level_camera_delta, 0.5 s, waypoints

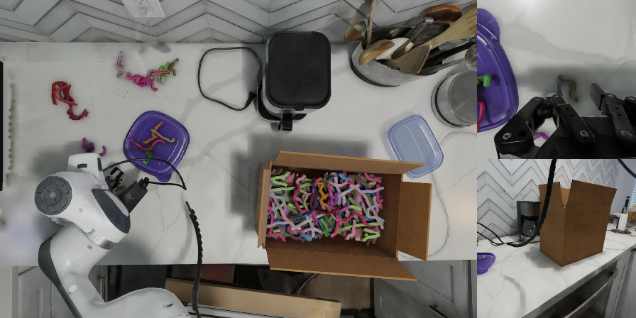R -325 944 -57, -2 100 -2, -64 -3 -77, 44. Camera 967, 3 100 3, 100 -3 0

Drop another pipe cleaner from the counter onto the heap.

R497513503503500497501
